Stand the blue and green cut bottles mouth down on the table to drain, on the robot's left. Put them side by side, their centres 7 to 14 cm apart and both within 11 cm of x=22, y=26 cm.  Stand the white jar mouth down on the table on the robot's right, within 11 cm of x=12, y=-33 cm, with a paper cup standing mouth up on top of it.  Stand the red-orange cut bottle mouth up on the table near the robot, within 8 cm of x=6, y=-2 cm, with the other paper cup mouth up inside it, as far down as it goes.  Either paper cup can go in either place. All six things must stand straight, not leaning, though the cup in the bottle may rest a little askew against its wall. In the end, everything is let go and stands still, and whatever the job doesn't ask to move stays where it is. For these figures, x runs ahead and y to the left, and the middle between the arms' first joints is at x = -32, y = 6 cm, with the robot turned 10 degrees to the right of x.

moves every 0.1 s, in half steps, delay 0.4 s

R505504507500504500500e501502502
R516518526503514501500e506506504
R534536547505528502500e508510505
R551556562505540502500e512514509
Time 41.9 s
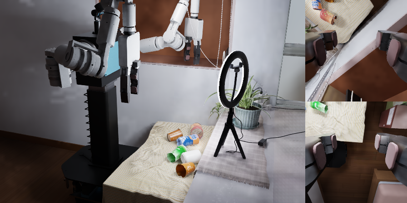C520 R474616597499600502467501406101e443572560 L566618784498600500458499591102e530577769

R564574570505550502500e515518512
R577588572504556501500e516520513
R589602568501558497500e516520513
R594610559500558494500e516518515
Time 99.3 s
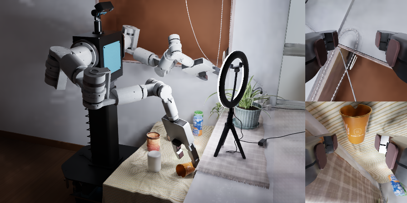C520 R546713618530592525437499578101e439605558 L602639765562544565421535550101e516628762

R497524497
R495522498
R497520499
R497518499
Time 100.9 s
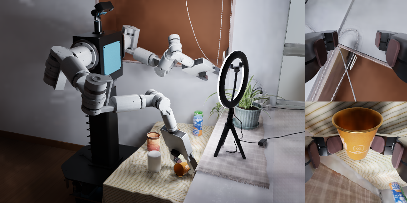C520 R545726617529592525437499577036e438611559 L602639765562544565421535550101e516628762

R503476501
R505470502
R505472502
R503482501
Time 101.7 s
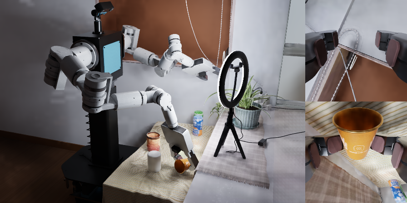C520 R546721618529592525436499577037e439609559 L602639765562544565421535550101e516628762

R501500502528586524490
R501500502516548513490
R500500500503508501490
hold
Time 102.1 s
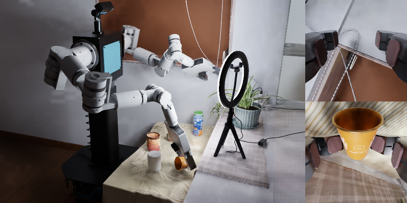C520 R546720618529592525472484594037e439609559 L602639765562544565421535550101e516628762

hold
hold
hold
R490496497504508505490e497498497
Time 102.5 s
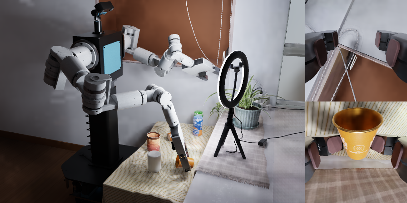C520 R546720618529592525502473596037e439611559 L602639765562544565421535550101e516628762

R464486490517526517490e484492487
R435468485530544529490e469484473
R414444487537558538490e455478465
R407418496542562544490e448474462
R408398506544558544490e446474464
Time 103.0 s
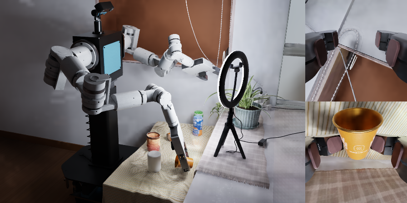C520 R543719618527592527507470595037e437610558 L602639765562544565421535550101e516628762

R421392510540550539490e447476466
R438406510531536531490e457480475
R466438506518520519490e476486486
R487474500507508506490e489494493
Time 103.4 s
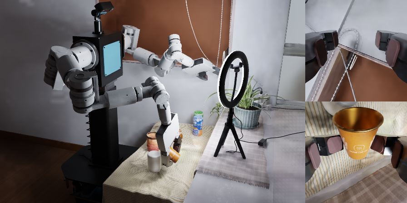C520 R524706618515588545555455570037e429606552 L602639765562544565421535550101e516628762

R497494499
hold
hold
hold
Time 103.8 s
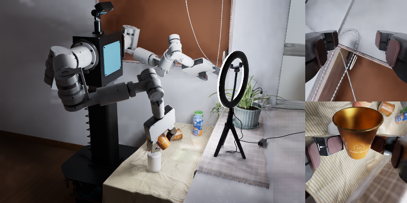C520 R513690621510581558577457547037e422603548 L602639765562544565421535550101e516628762

R489508510510510509490e496510499
R465522532531534533490e480530497
R447530547552558560490e462550495
R449528540560570572490e449556495
R467520521556566565490e445550497
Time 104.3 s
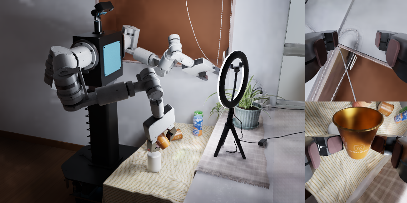C520 R513689620510581558578457546037e421602547 L602639765562544565421535550101e516628762

R484514502535544545490e463532499
R494508496513516519490e487514500
hold
hold
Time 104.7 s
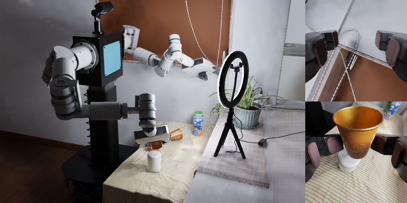C520 R503694630511557581599489495037e413611546 L602639765562544565421535550101e516628762

hold
hold
R498512501
R498524501
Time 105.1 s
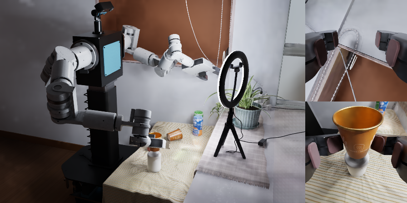C520 R502695629515550585598505480037e409615546 L602639765562544565421535550101e516628762

R498528501497500499490
R496526501
R496514501500500500540
R498504501501500502540
R500500500500500500540
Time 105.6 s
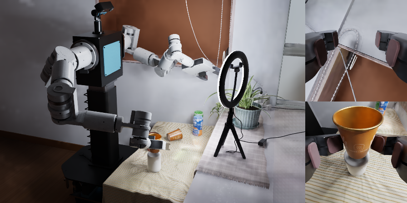C520 R502697629515550585598504481037e409616547 L602639765562544565421535550101e516628762

R500500500500500500534
R499500498500500500538
R500500500500500500512
hold
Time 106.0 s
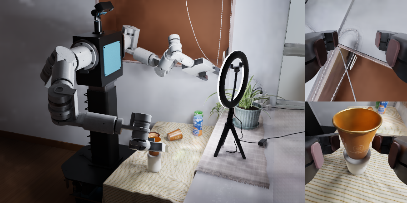C520 R502701629515551585598503481069e409617547 L602639765562544565421535550101e516628762

hold
R498496490
R496494478
R496492472
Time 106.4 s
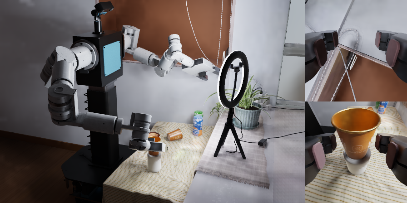C520 R502701629515551585598503481101e409617547 L602639765562544565421535550101e516628762

R497492474
R499496485
R499496485
R498494482
R497492480
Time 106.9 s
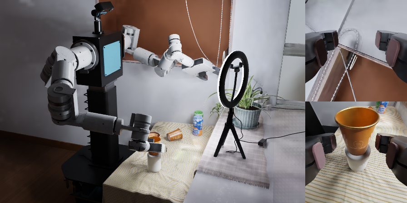C520 R501700626514551585598504481101e410616547 L602639765562544565421535550101e516628762

R498494482
R498496484
R499496485
R499496492
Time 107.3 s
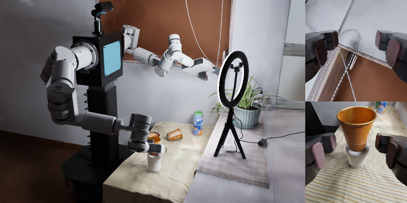C520 R500699622514551585598504481101e410616547 L602639765562544565421535550101e516628762

R499496492
R498496490
R500498489
R499498492
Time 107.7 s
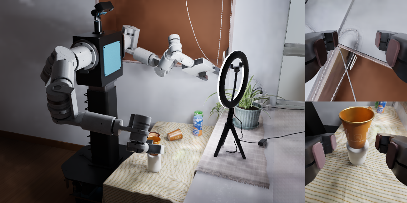C520 R500698619515551585598504481101e410615546 L602639765562544565421535550101e516628762

R499496492
R499496492
R500498494
R500498494
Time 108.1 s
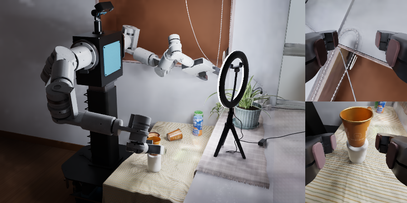C520 R499697617515551585598504481101e410615546 L602639765562544565421535550101e516628762

R500498494
R498498494
R499498496
R501498496
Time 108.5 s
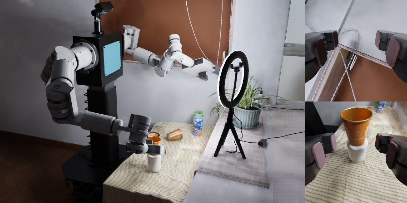C520 R499696615515551585598504481101e410615546 L602639765562544565421535550101e516628762

R501500496
R501500496
R499498496
R499498496
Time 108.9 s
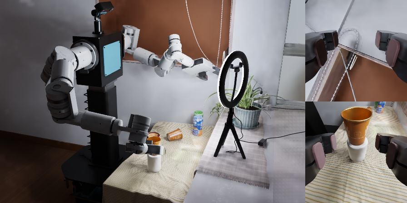C520 R499696614515551585598504481101e410614546 L602639765562544565421535550101e516628762

R499498496
R501498496
R501498496
R501500496
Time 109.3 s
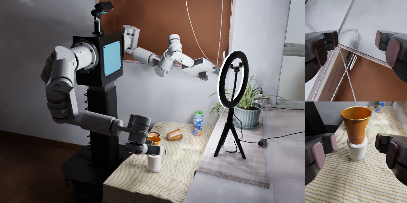C520 R499696613515551585598504481101e410614546 L602639765562544565421535550101e516628762

hold
hold
hold
hold
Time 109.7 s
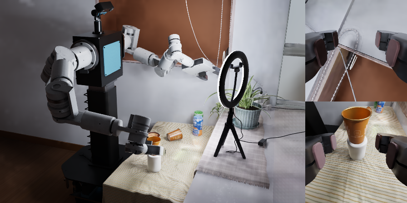C520 R499695612515551585598504481101e410614546 L602639765562544565421535550101e516628762

L498518494498502505500e498504501
L485566476495510521500e494510500
L463626452492518543500e487516500
L435672428488526560500e482520498
L400694409481532571500e477526500
L365692394477536577500e475528501
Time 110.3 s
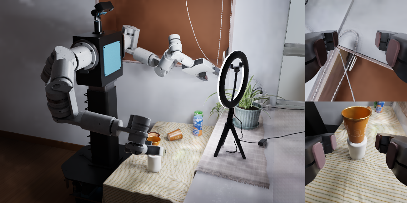C520 R499696612515551585598504480101e410614546 L601643763561548564421533551101e515628762

L338672383473538576500e475528501
L322640380469538573500e473528501
L325602387466536566500e475526503
L343564402469530554500e478522504
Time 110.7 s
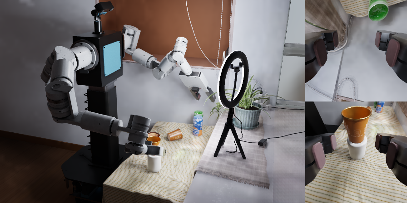C520 R499696612515551585598504480101e410614546 L584679746543578545425503567101e512633762

L378534428475522541500e484516502
L427514457484512525500e489508500
L473504484495504508500e496502499
L495500498
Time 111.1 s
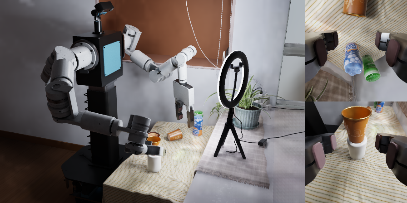C520 R499696612515551585598504480101e410614546 L549705722506598517450488586101e507638763

hold
hold
hold
L503512503
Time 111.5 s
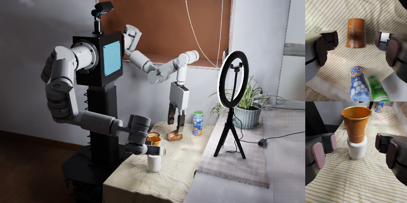C520 R499696612515551585598504480101e410614546 L536708714492599507459490591101e505640763

L508522504
L508526505
L511526507501502502500e518506519
L512526509e523506521
L517522513
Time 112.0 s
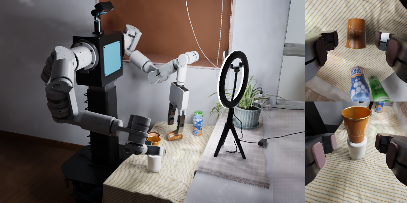C520 R499696612515551585598504480101e410614546 L536709714492599507459490591101e505640763

L514522510
L512524510
L512524510
L507514506e515504518
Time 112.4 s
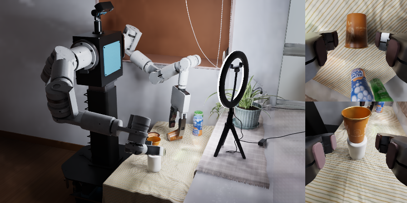C520 R499696612515551585598504480101e410614546 L538715715491599507460490591101e507642766

L507512506e518502519
L514516510
L509516507
L507514506
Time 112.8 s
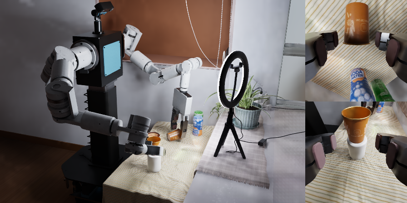C520 R499696612515551585598504480101e410614546 L540720717491599507460490591101e508644769

L506510504
L506510504
L506510504e514502514
L503506503e514500514
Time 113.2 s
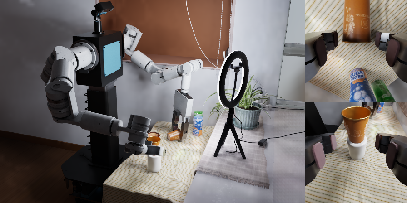C520 R499696612515551585598504480101e410614546 L542722718491599508460490591101e510644771

L504502505501500497460
L501500502499500498460
L500500500500500500460
L500502500500500500460
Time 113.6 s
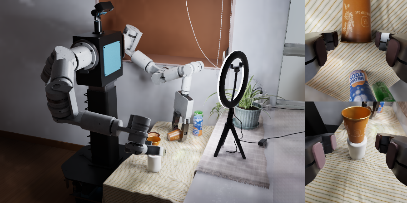C520 R499696612515551585598504480101e410614546 L543725719491599508460489591101e511645773

L500500500500500500460
L500500500500500500460
L500500500500500500460
L500500500500500500460
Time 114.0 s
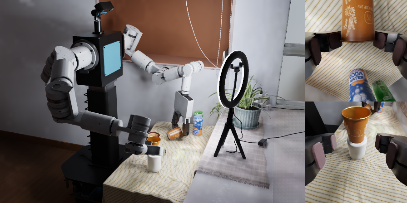C520 R499696612515551585598504480101e410614546 L543725719492599508460490591053e511645774

L496490495
L489480493
L488476491
L488478490
L493486492
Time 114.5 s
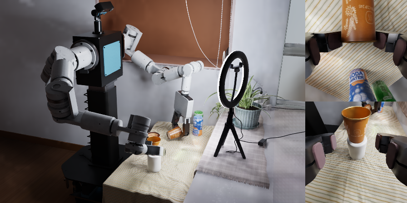C520 R499696612515551585598504480101e410614546 L543724719492599508460490591051e511645773

L497494497e513492506
Le514494508
L505500502
hold
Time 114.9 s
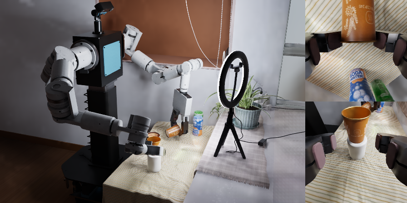C520 R499696612515551585598504481101e410614546 L541720717492599508460490591051e511644772

hold
hold
L501500502497542503490
L500500500494582507490
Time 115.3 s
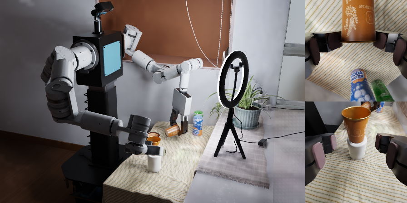C520 R499696612515551585598504481101e410614546 L540720717492599507461490591051e513643773

L503498501492592507490
L503498503492592507490
L503500503494592507490
L503500501494592507490
L503500503492592507490
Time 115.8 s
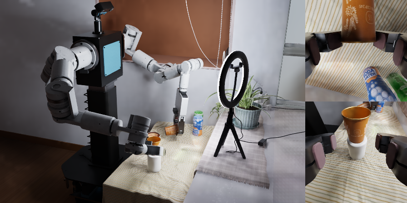C520 R499696612515551585598504481101e410614546 L540720717491599508500492600052e515642774

L503500503492592507490
L503500503492592507490
L504500501492592507490
L505500502491592505490
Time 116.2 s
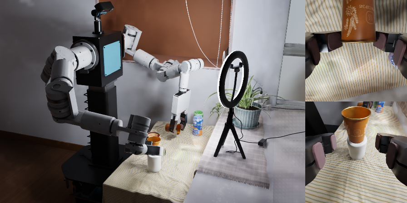C520 R499696612515551585598504481101e410614546 L540720717491599508567500575052e519640777

L503500503491592505490
L503500503497550503490
L503500501500510500490
hold
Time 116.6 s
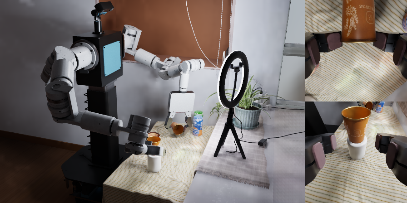C520 R499696612515551585598504481101e410614546 L540720717491599508598507521052e523638780

hold
hold
L494490489499504503490e497498492
L477468461489516506490e489496483
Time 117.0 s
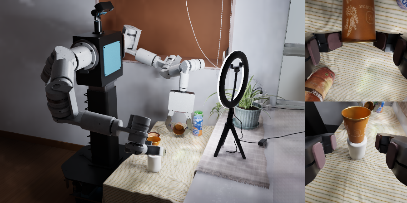C520 R499696612515551585598504481101e410614546 L541720717492599508598509481052e525637781

L457440429480528509490e481498473
L442416411472538510490e473496461
L432402408466542512490e468496459
L435400415466540512490e468494459
L442406430468536512490e470492460
L453424447473530508490e476492468
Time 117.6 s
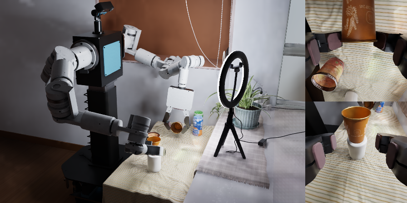C520 R499696612515551585598504481101e410614546 L535710707488599499593511464052e523636777

L470454471485518506490e485496482
L487482488494506502490e495498491
L499496496
hold
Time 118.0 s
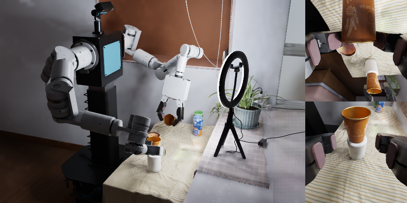C520 R499696612515551585598504481101e410614546 L523692692478596483579507439051e517635770

hold
hold
L488502496496502506490e494508502
L455504480485506516490e479528506
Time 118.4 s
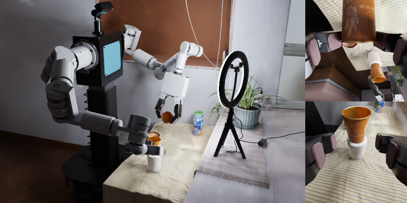C520 R499696612515551585598504481101e410614546 L520687688475594478574504433051e515635767

L416502463471510532490e460554513
L393494452458512543490e440572518
L395482451448506549490e422584524
L415470459442496551490e407588532
L447470472441486549490e399584537
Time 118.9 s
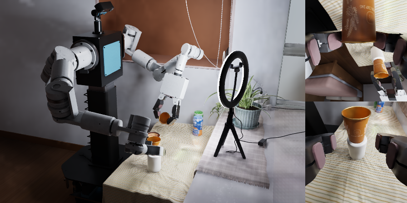C520 R499696612515551585598504481101e410614546 L516687686469592474572504431051e513637768

L484480491445476541490e393574539
L514496510454468536490e396562540
L528510524464466528490e407546536
L529520528475472520490e427532529
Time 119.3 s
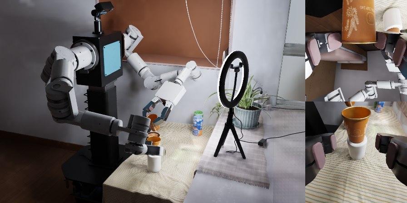C520 R499696612515551585598504481101e410614546 L496683676442561447567500426051e498654773

L518518521487482511490e456518518
L506508511498492505490e481508507
hold
hold
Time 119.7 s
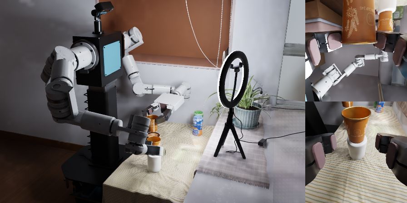C520 R499696612515551585598504481101e410614546 L497681678446519418583494444051e477667781

hold
hold
L503524497e502502506
L502578495e507508519
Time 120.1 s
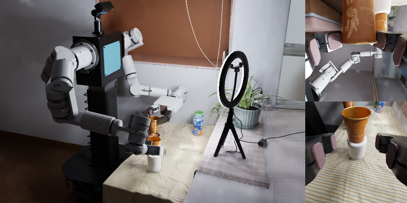C520 R499696612515551585598504481101e410614546 L499683680451515414586495450051e472669783

L499618496501500497490e507512530
L492600501e505510526
L494544502e502506512
L498508501
hold
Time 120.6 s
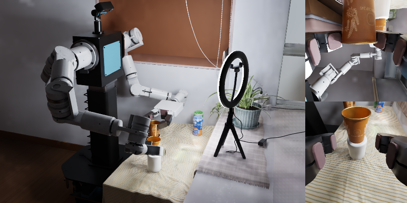C520 R499696612515551585598504481101e410614546 L500693678451515414586494450051e472670785

hold
hold
L500500500502500499540
L500500500502500499540
